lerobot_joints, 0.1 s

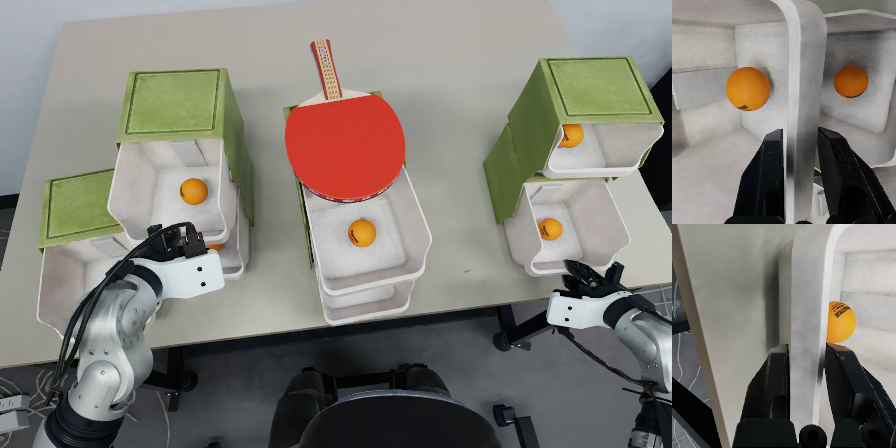R joints 0 -52 -23 21 -37 -40 41, 297 -333 54, 77 18 -61, 61 5 79, 20. L joints -2 67 21 -39 22 32 -71, 292 258 177, 78 -5 -63, -63 -7 -77, 19. Camera 67 42 694, 44 0 -90, 1 -100 0
{"right_j1.pos": 0.4, "right_j2.pos": -51.6, "right_j3.pos": -23.2, "right_j4.pos": 20.5, "right_j5.pos": -37.2, "right_j6.pos": -40.2, "right_j7.pos": 41.0, "right_grip.pos": 23, "left_j1.pos": -2.4, "left_j2.pos": 67.4, "left_j3.pos": 21.0, "left_j4.pos": -38.9, "left_j5.pos": 22.2, "left_j6.pos": 31.6, "left_j7.pos": -71.1, "left_grip.pos": 22}

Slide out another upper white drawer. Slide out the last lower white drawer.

{"right_j1.pos": 0.5, "right_j2.pos": -51.6, "right_j3.pos": -23.2, "right_j4.pos": 20.4, "right_j5.pos": -37.2, "right_j6.pos": -40.2, "right_j7.pos": 41.0, "right_grip.pos": 20, "left_j1.pos": -2.2, "left_j2.pos": 67.1, "left_j3.pos": 21.4, "left_j4.pos": -39.4, "left_j5.pos": 22.6, "left_j6.pos": 31.4, "left_j7.pos": -70.5, "left_grip.pos": 18}
